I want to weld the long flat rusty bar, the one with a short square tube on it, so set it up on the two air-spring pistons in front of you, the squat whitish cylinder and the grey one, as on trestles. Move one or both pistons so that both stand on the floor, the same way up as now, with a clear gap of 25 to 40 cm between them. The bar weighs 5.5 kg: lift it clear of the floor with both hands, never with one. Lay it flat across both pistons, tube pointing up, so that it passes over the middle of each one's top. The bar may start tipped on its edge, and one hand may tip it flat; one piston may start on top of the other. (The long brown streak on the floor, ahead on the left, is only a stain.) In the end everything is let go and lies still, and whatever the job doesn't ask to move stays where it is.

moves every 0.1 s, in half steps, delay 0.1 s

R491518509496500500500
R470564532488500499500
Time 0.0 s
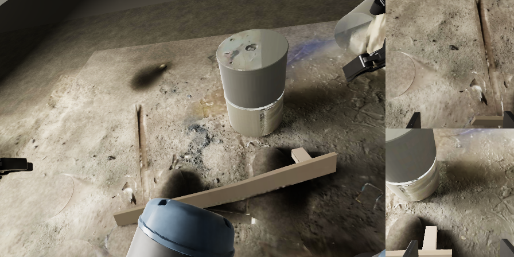C549 R575606361493587548599499515088 L353604325490588546599503515088

R440638560474500496500
R412722580460500495500
R423698569466500496500
R413756562456500495500
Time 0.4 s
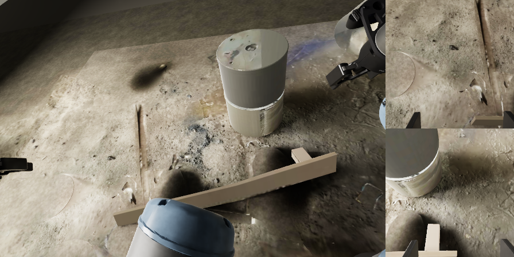C549 R569619367494591540599500515088 L353604325490588546599503515088

R437696540468500496500
R434748525458502493500
R438786504452504493500
R452738495460504493500
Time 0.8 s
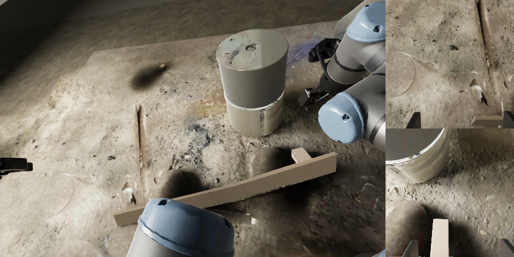C549 R560647373496597525599500515088 L353604325490588546599503515088

R460752475459504491500
R473730460463504491500
R481692459468504494500
R488636465476502494500
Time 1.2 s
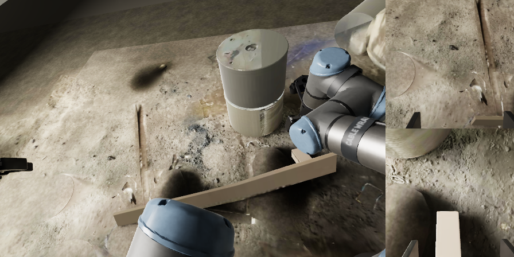C549 R555677371500600508599499514088 L353604325490588546599503515088

R494584475486502497500
R497544486492500497500
R498522494
R498510496
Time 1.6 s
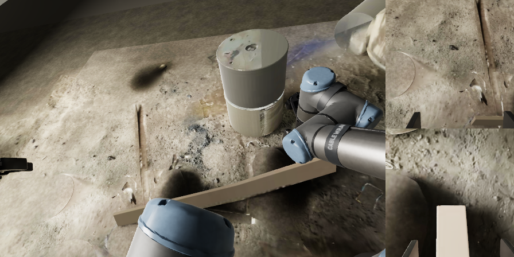C549 R554690368502600501599498513088 L353604325490588546599503515088

R498506498
hold
hold
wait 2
R498512502500500500479
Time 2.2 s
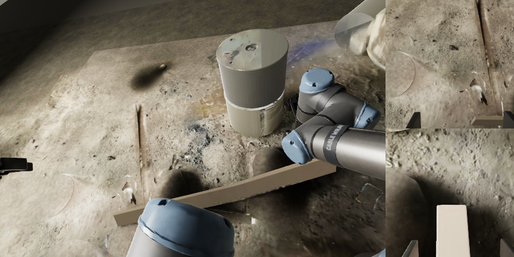C549 R554691368502600500599498513088 L353604325490588546599503515088

R496524502500500500479
R496534504500500500479
R496542504
R496544504500500500490
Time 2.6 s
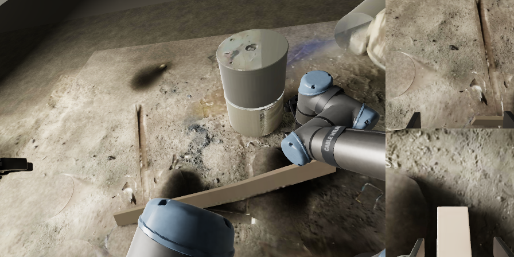C549 R553693368502600500599498513071 L353604325490588546599503515088

R494544504
R494542504
R496532504
R498528502
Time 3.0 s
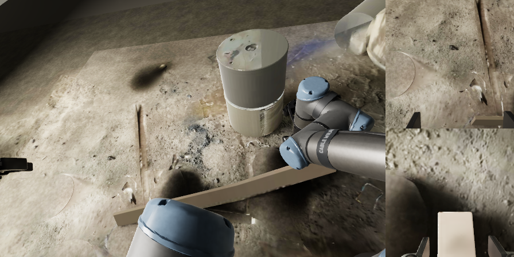C549 R553698368502600500599498513067 L353604325490588546599503515088

R500526502
R500526502
R500526500
R500524500
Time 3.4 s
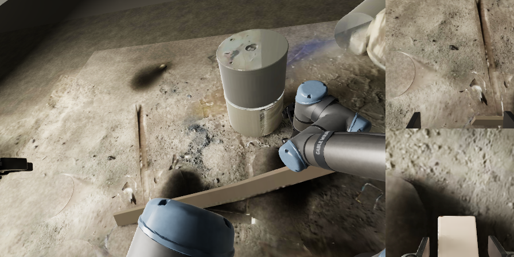C549 R552702369502600500599498513067 L353604325490588546599503515088

R500522500
R500520500
R500518500
R500516500
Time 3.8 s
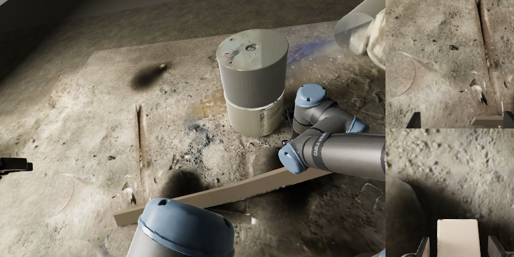C549 R552705369502600500599498513067 L353604325490588546599503515088

R500514500
R500514500
R500512500
R500512500
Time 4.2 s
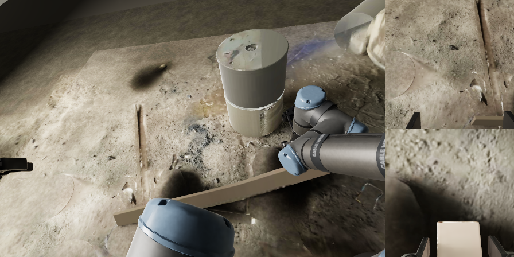C549 R552706369502600500599498513067 L353604325490588546599503515088

R500510500
R500510500
R500508500
R500508500
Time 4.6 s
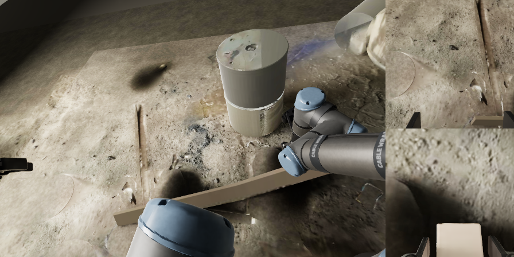C549 R552707369502600500599498513067 L353604325490588546599503515088

R500508500
R500508500
R500508500
R500508500
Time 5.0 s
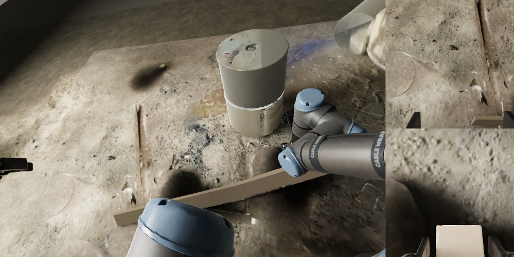C549 R552708369502600500599498513067 L353604325490588546599503515088

R500508500
R500508502
R500506502500500500464
R500504500500500500464
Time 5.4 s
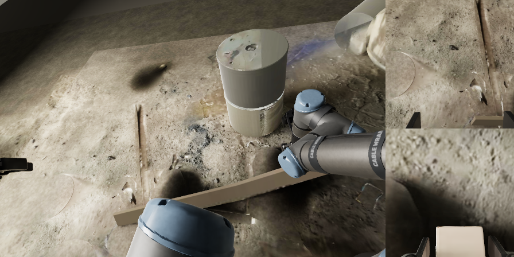C549 R552709369502600500599498513067 L353604325490588546599503515088

R500502500500500500464
hold
R500500500500500500476
R500500500500500500484
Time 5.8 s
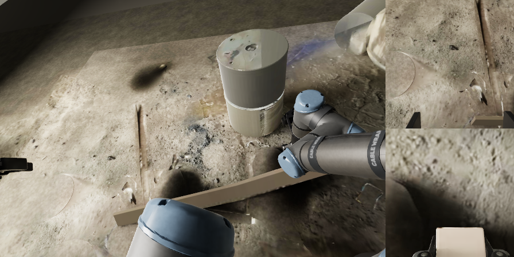C549 R552710369502600500599498513047 L353604325490588546599503515088

R500500500500500500484
R500500500500500500484
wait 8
R500496500
R500494498
R502488496
R502482494
R501474492
R501466490
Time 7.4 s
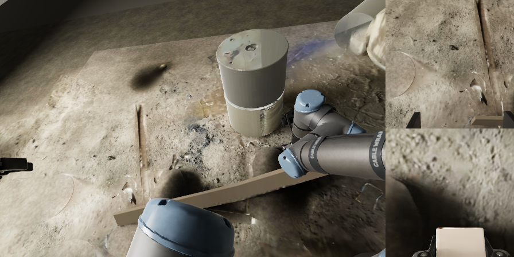C549 R552709368502600500599498513047 L353604325490588546599503515088

R501458484
R501450480
R502446474500502500490
R504442468
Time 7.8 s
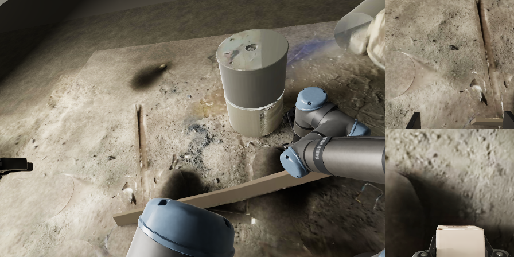C549 R553705366502600500599498513047 L353604325490588546599503515088

R505442462
R505444458
R505446454
R506450450
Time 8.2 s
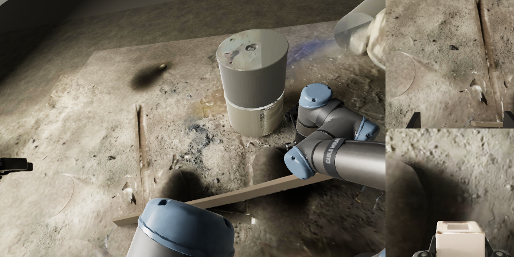C549 R553698362503600500599498512047 L353604325490588546599503515088

R505456452500502502490
R505464456
R505470460
R504476466
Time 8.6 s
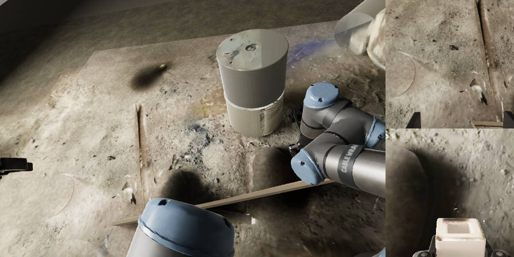C549 R554693356502600500599498512046 L353604325490588546599503515088

R504482470
R502484472
R502486474
R502488476
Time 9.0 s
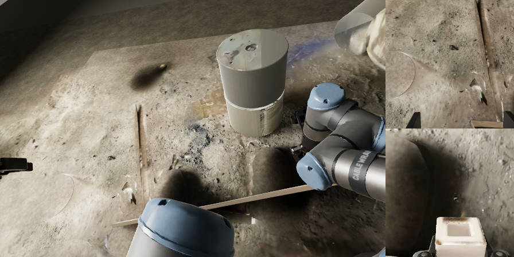C549 R554691353502600500599498511046 L353604325490588546599503515088

R502490478
R501492480500500500540
R501494482500500500540
R501494484500500500540
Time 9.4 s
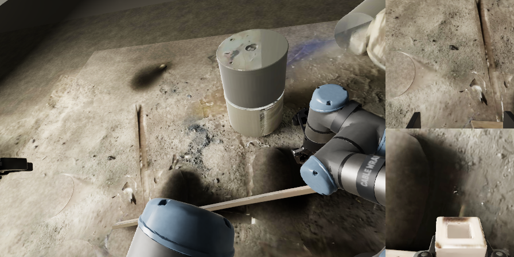C549 R555689350502600500599498511046 L353604325490588546599503515088

R501494484500500500540
R503494486500500500534
R503496488500500500519
R503496488
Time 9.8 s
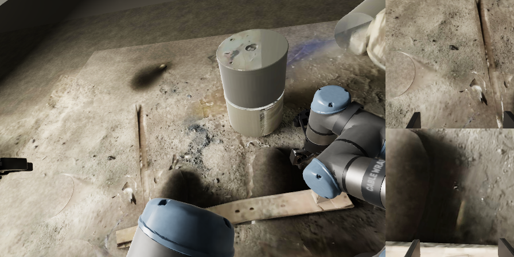C549 R555689348502600500599498511085 L353604325490588546599503515088

R503496490
R501496492
R501498492
R501498492
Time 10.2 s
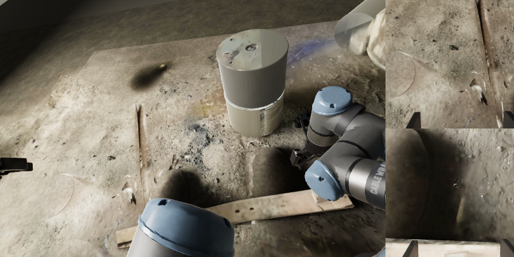C549 R555688347502600500599498511088 L353604325490588546599503515088

R501498492
R503498492
R503498490
R503498490
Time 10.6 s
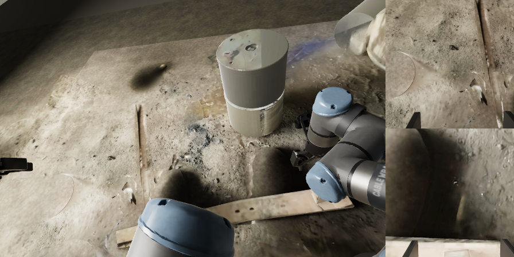C549 R555688346502600500599498511088 L353604325490588546599503515088

R503498490
R501496492
R500498494
R500498496
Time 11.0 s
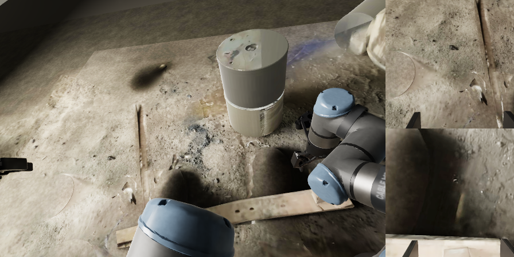C549 R555688345502600500599498511088 L353604325490588546599503515088

hold
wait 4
R500470498
R500440500
R500400500
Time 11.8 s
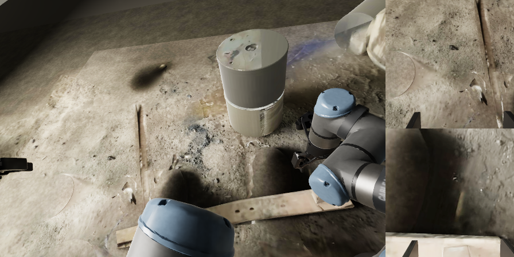C549 R555687345502600500599498511088 L353604325490588546599503515088

R498370502
R500392502
R500420500
R500454500
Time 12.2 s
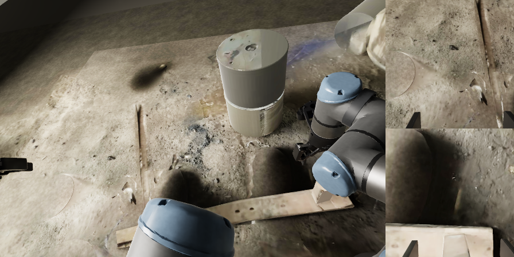C549 R555675345502600500599498511088 L353604325490588546599503515088

R500476500
R500488502
R498494502
R498496502
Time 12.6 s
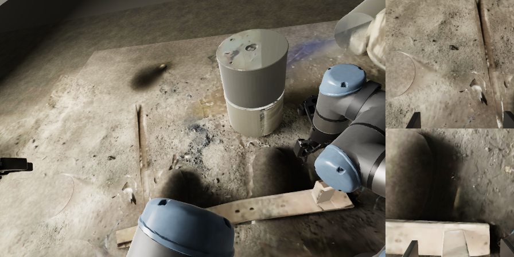C549 R555671345502600500599498511088 L353604325490588546599503515088

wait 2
R510474531504486504500
R522450560505470508500
R534430587507456511500
R543416603509446513500
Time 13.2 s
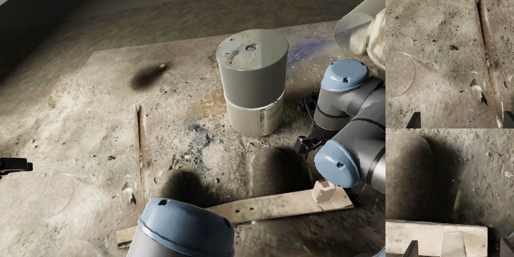C549 R556668347500600501599499516088 L353604325490588546599503515088

R548408614509442513500
R550404618509440513500
R552404620509438513500
R552404620509438513500
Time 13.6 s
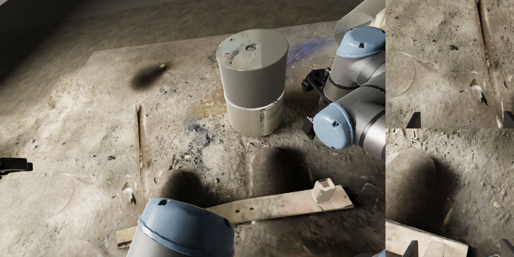C549 R561657360494600504592504539088 L353604325490588546599503515088

R552404620509438513500
R552404620511438513500
R550404620511438513500
R548404620511436513500
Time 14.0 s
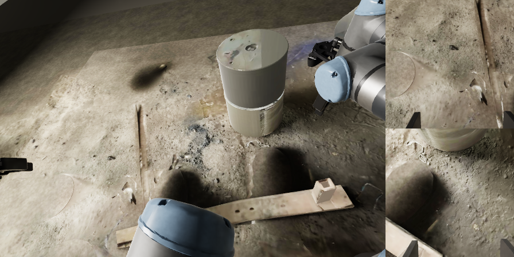C549 R567646375488599505579506561088 L353604325490588546599503515088

R537408621509436513500
R529412620509436513500
R515418621509438513500
R503422623509438513500
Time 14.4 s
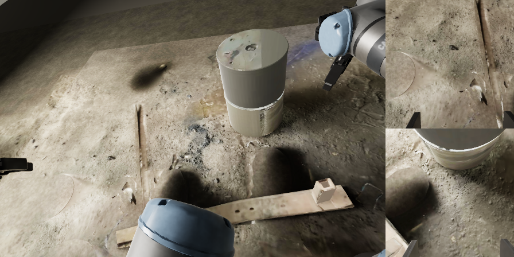C549 R571634389481598505559507580088 L353604325490588546599503515088

R495438604509448511500
R490454585507458509500
R487466567505466508500
R486474555504472506500
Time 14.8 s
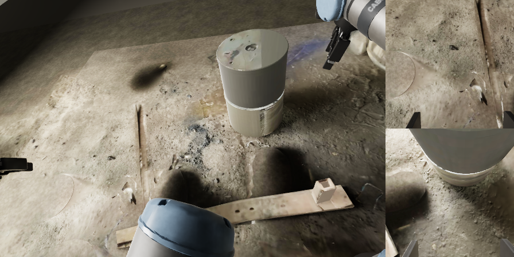C549 R571626402476597504539506592088 L353604325490588546599503515088

R487478547504476506500
R487480545504478504500
R485482543504480504500
R483484541504480504500
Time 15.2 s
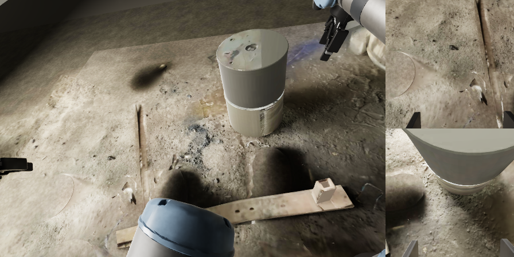C549 R569623408473596502529506596088 L353604325490588546599503515088

R481486541502480504500
R479486541502480504500
R477486540502480504500
R475486542502480504500
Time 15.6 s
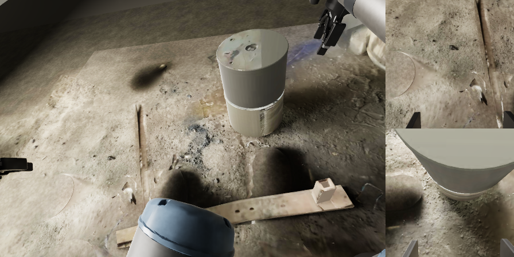C549 R566621413471596501521505598088 L353604325490588546599503515088

R479488535502482504500
R477490534502482504500
R477490534504482504500
R475490536504482504500
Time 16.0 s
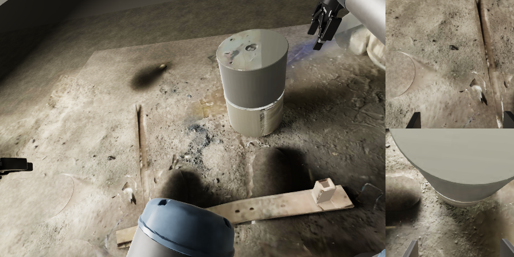C549 R564619417469595500513504599088 L353604325490588546599503515088

R475488538504482504500
R475488538504482504500
R475488536502482502500
R477490534502482502500
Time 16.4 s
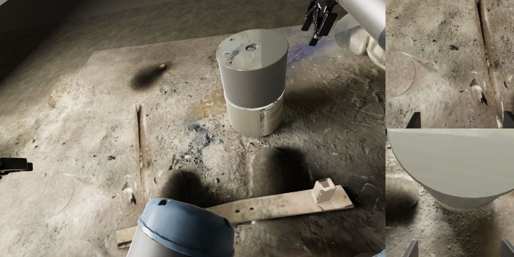C549 R561617421468595499506503600088 L353604325490588546599503515088

R484494527502488502500
R484494525502488502500
R486496523502490502500
R486496521502490502500
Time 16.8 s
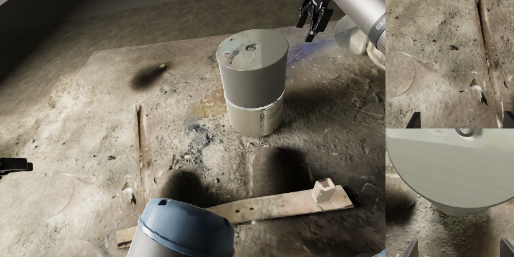C549 R558616425467594498500502600088 L353604325490588546599503515088

R486496521502490502500
R486496521500490502500
R489496519500490502500
R489496517500490502500
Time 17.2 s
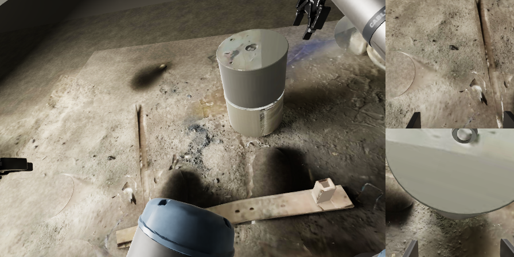C549 R557615427466594497496501600088 L353604325490588546599503515088

R491496515500492502500
R491498515502492502500
R491498513502494502500
R493500514
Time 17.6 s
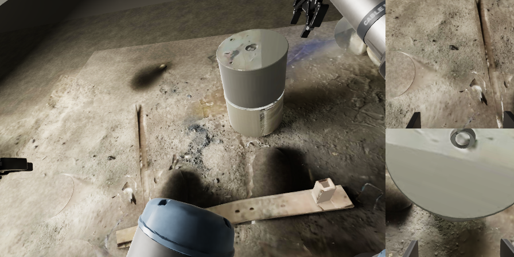C549 R555614429465594496492501600088 L353604325490588546599503515088

R493500512500496500500
R495500510
R495500510500496500500
R495500510
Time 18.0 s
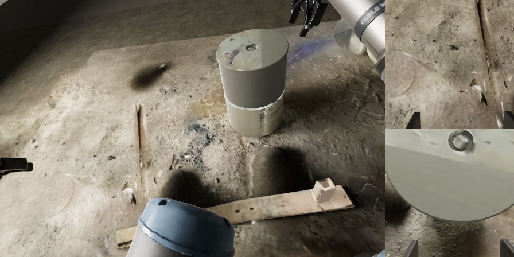C549 R555614430465594496491501600088 L353604325490588546599503515088

R495500508500496500500
R495500508
R495500508500496500500
R495500508
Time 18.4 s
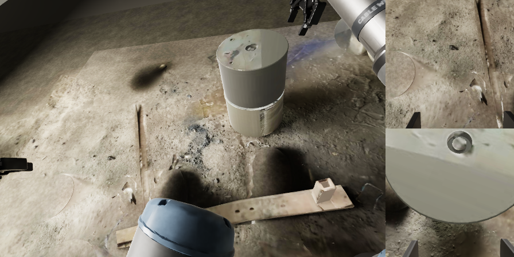C549 R554613431465594496489501599088 L353604325490588546599503515088

R495500508500496502500
R495500508
R495502508500496502500
R497502508
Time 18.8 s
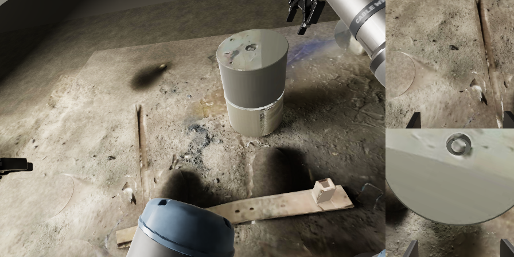C549 R553613432465593495488501599088 L353604325490588546599503515088

R497502508
R500502506
R500502504
hold
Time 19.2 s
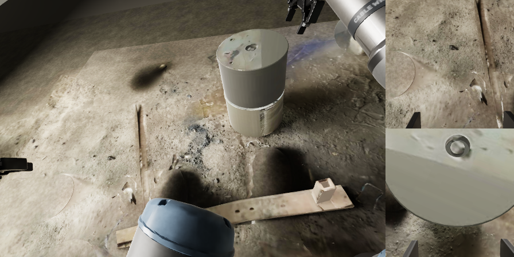C549 R553613432464593495487500599088 L353604325490588546599503515088

hold
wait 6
R498516504500500502500
R491558509499500508500
R483616515499500518500
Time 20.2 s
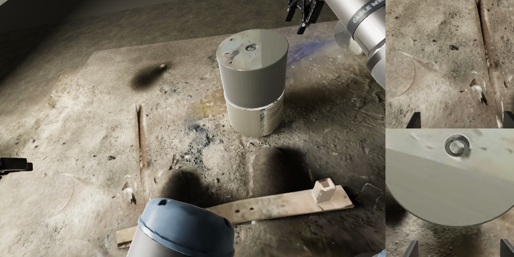C549 R553614433464593495486501599088 L353604325490588546599503515088

R477672512496502528500
R476706500496504534500
R479706486498504534500
R483672479498504528500
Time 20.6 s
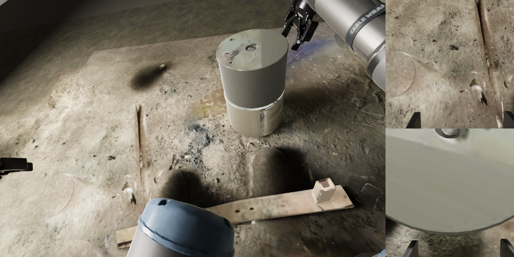C549 R550632435455589493487501599088 L353604325490588546599503515088

R489618479499502520500
R495570486499502512500
R499534490500500506500
R500516496
